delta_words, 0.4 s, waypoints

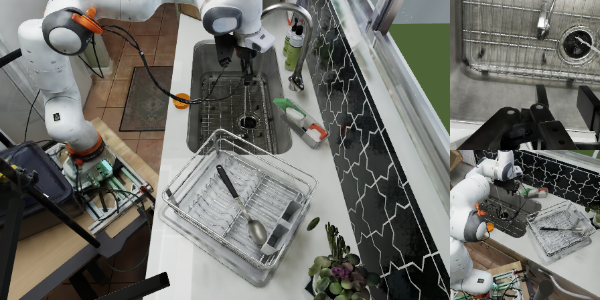R 75 714 811, 4 100 3, -12 -3 99, 33. Camera 1127, 0 82 57, 100 0 0

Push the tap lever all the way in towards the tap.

R right 118 up 5 near 18 tipaway 9 ccw 7 tipright 18 close 23
